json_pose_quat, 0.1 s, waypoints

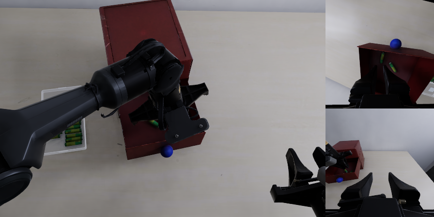R 177 -289 252, 92 7 -39, 8 -100 1, 41. L 291 -65 148, 9 -19 -98, -37 90 -21, 16. Camera 14 -19 722, 46 -3 -89, 3 -100 5
{"right": {"position": [0.177, -0.289, 0.252], "rotation": [0.018, -0.834, -0.037, -0.550], "gripper": 0.041}, "left": {"position": [0.291, -0.065, 0.148], "rotation": [0.024, -0.193, 0.976, -0.103], "gripper": 0.016}}

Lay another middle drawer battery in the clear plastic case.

{"right": {"position": [0.177, -0.289, 0.251], "rotation": [0.017, -0.835, -0.038, -0.549], "gripper": 0.042}, "left": {"rotation": [0.025, -0.191, 0.975, -0.107], "gripper": 0.017}}
